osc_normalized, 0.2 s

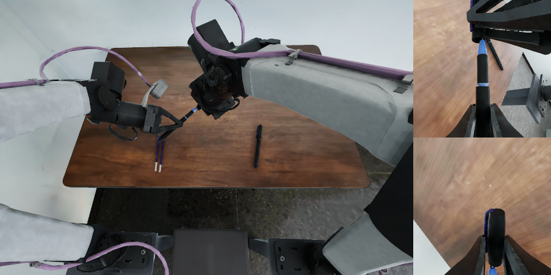R 367 33 133, 35 32 -88, -61 -64 -47, 15. L 304 101 127, 10 -86 -49, -53 -46 71, 12. Camera 53 1 555, 44 4 -90, 4 -100 -3

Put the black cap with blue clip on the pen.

[0.000, 0.000, 0.000, 0.000, 0.000, 0.000, 1.00, 0.000, 0.000, 0.000, 0.000, 0.000, 0.000, 1.00]
